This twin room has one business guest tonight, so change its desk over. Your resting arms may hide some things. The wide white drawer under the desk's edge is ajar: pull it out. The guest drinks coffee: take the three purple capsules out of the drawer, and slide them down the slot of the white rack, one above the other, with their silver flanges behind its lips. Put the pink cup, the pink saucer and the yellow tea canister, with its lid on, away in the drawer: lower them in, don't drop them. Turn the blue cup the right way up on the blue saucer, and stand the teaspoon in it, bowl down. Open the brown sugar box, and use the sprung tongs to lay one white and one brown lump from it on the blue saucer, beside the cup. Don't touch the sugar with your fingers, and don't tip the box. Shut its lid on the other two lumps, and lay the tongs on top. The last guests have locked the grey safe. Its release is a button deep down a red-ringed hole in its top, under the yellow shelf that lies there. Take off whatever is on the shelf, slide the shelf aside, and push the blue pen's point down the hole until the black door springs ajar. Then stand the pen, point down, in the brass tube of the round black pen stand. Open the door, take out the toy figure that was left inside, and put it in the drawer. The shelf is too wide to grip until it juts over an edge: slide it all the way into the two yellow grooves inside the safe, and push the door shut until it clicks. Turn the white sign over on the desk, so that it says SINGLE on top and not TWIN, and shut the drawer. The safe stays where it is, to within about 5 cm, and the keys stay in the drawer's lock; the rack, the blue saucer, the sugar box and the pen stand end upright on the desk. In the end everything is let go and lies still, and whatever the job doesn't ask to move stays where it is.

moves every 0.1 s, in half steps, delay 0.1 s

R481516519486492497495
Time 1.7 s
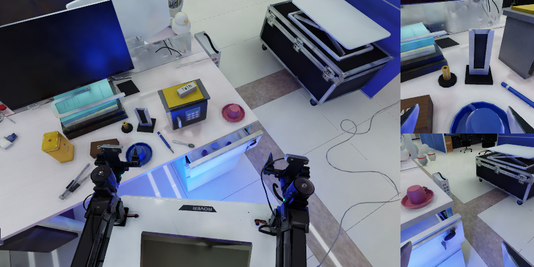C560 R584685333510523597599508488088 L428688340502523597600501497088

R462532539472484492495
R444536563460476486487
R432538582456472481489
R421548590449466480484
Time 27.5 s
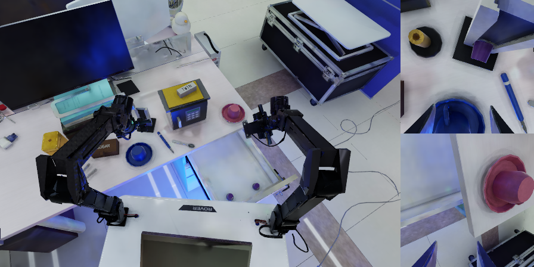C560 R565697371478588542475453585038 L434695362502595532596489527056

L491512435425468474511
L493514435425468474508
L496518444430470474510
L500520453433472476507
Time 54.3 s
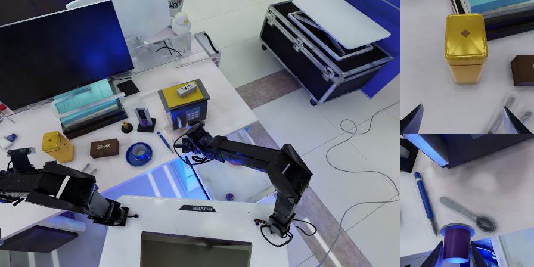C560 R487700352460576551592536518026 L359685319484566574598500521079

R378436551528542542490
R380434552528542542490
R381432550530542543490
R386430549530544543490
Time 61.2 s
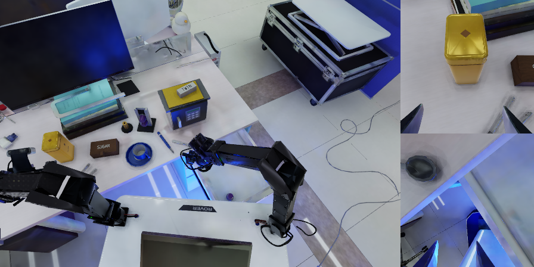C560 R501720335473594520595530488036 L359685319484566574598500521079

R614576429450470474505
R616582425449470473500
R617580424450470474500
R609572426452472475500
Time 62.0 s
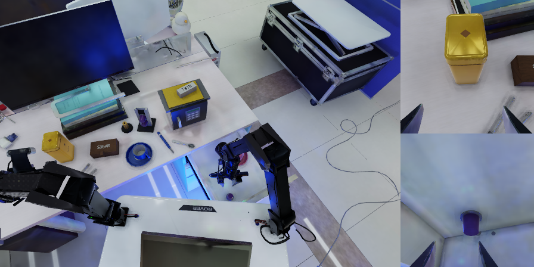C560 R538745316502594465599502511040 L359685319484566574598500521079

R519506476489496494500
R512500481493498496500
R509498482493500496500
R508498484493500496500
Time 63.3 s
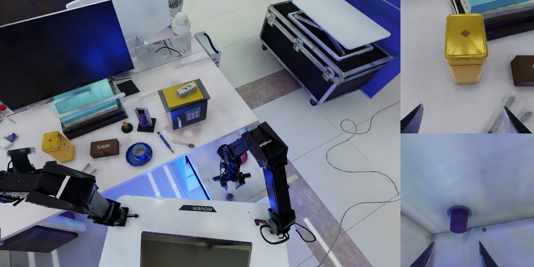C560 R542747313506592460599500514040 L359685319484566574598500521079

R501544480
R498544487
R496534491
R496524495
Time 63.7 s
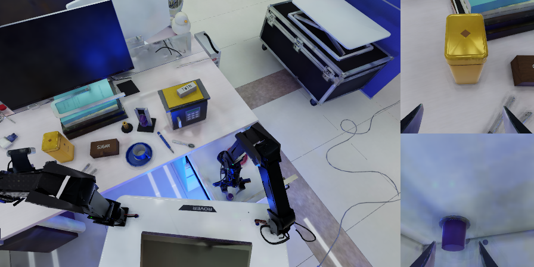C560 R543754309507591459599499515040 L359685319484566574598500521079

R494514499502502501472
R496506500500502500472
R496502503500502500484
R497500501499502502488
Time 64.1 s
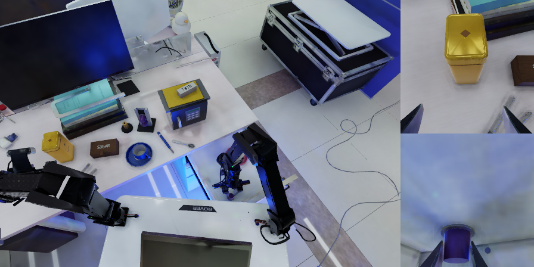C560 R543756308507591460599499515026 L359685319484566574598500521079

R497502501501502503488
R496502500501502503488
R495502502
R495502504
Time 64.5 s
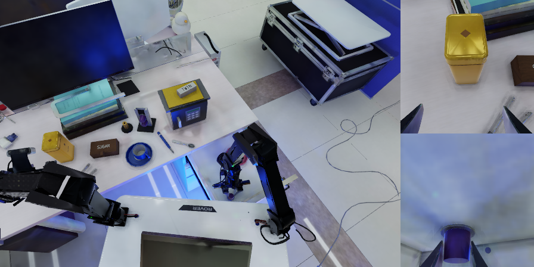C560 R543756308507591459599499514026 L359685319484566574598500521079

R496502503
hold
R496500503
R496500503
R491474509
R484446517504500502490
R455422533516508508490
R428414541527518514490
R408412551535524519490
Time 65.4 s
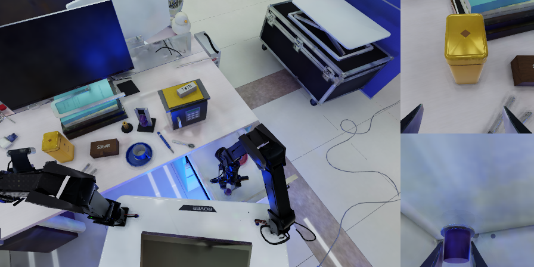C560 R537746313501594467599503511026 L359685319484566574598500521079

R403414555537526520490
R400414561541528521490
R399414562542528522490
R399414567542528522490
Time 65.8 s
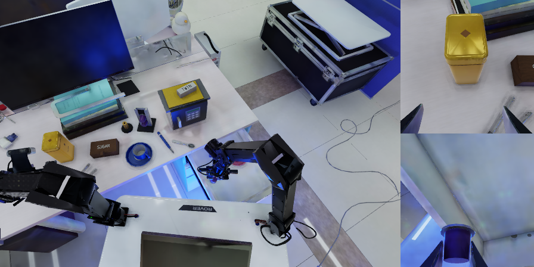C560 R518730322484598491599516499026 L359685319484566574598500521079

R397414570544530523490
R397416570544530523490
R395414571546530524490
R393414575546530524490
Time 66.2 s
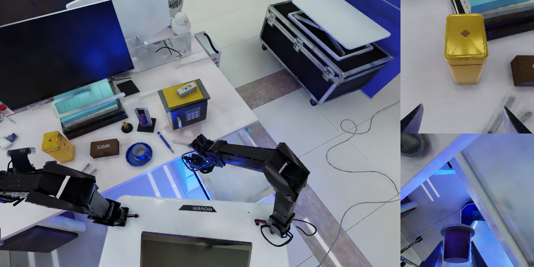C560 R498716333472594520595531490026 L359685319484566574598500521079

R391416578548530525490
R391422578546530524490
R392422577546532524490
R391420578547532527490
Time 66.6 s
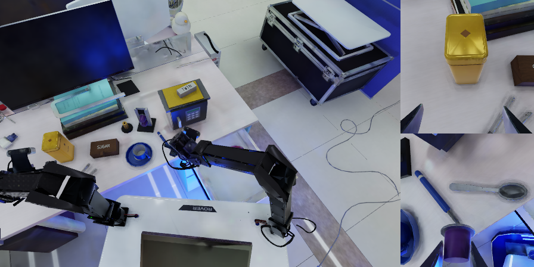C560 R477703346465580549587547485026 L359685319484566574598500521079

R394420577547530527490
R395418576549530528490
R396414574549532528490
R403412569547532527490
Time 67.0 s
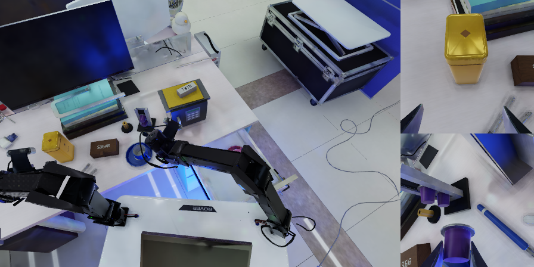C560 R455692359464557574576564488026 L359685319484566574598500521079

R415412564545530526490
R440426550537524520490
R461438536528520515490
R484456521516512508490
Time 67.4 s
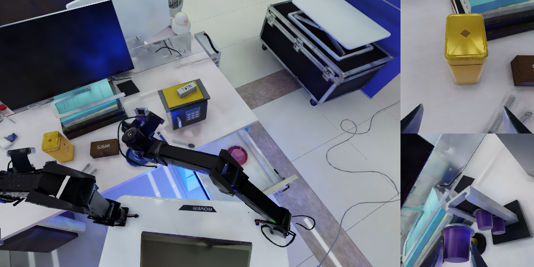C560 R439681369470533590565575494026 L359685319484566574598500521079

R499470511509508505490
R503476506507506504490
R506480505505504503490
R504480505505504503490
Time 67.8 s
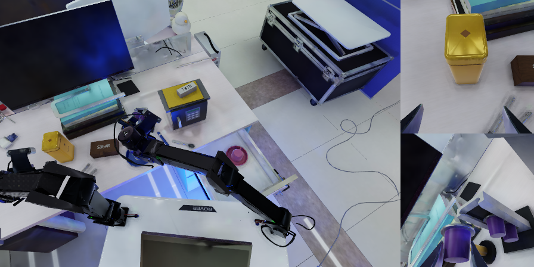C560 R437679370472529592564577495026 L359685319484566574598500521079

R504478505505504503490
R503478504504504505490
R502486501
R502490501
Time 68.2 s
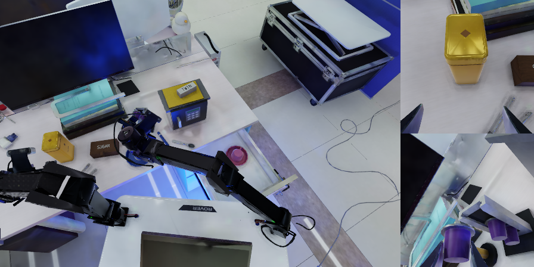C560 R437678370473527592564577496026 L359685319484566574598500521079

R500494500
R500496500
R500496500
R500496500
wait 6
R500494521
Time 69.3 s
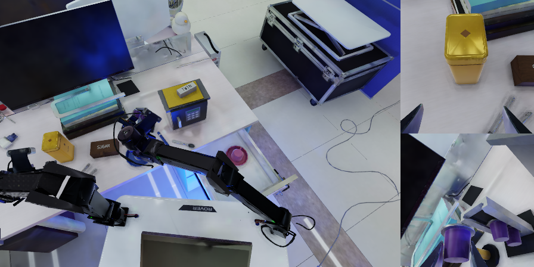C560 R437677371473526593563578496026 L359685319484566574598500521079

R503490542
R503502547
R505528541497500492490
R500536522496498491490
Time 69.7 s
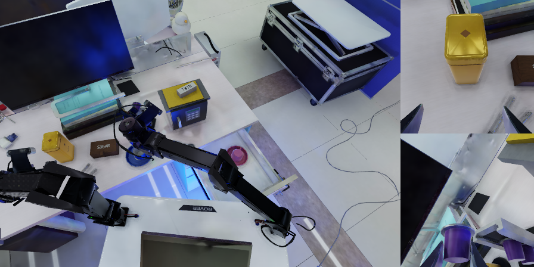C560 R438672378474524594560580496026 L359685319484566574598500521079

R494536511497496494490
R495538506498496495490
R495542504
R496546503
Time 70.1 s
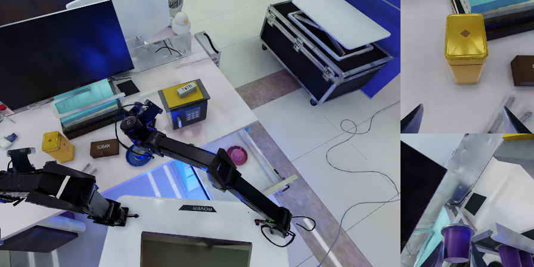C560 R438675379474525593562579496026 L359685319484566574598500521079

R496546503
R497546501
R497544501
R495548502
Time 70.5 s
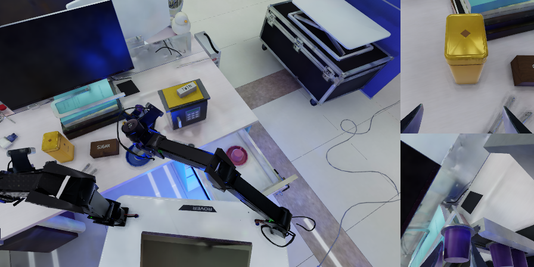C560 R438680380474525593562579496026 L359685319484566574598500521079

R496554503
R497544501
R497530501
R497520501
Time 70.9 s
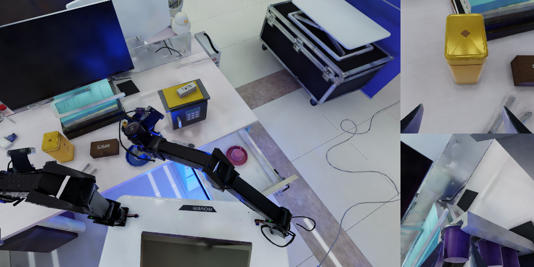C560 R438685380475525593562578496026 L359685319484566574598500521079

R498518499
R498518499
R497518501
R497514501
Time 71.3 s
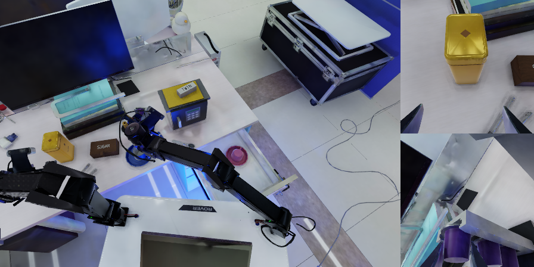C560 R438686380474525593562578496026 L359685319484566574598500521079

R498512499
R498506499
hold
hold
R498502499498498499514 L496508525500498500500
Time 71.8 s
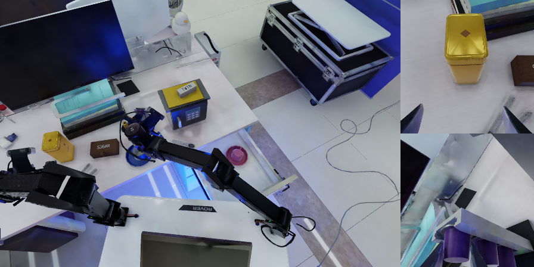C560 R438687380474526593563578496026 L359685319484566574598500521079

R498502499500498500511 L494518551500496500500
R500492475500500500507 L489520555500494500500
R500476448 L485518546500492500500
R517446430501502498500 L487510525497492501500
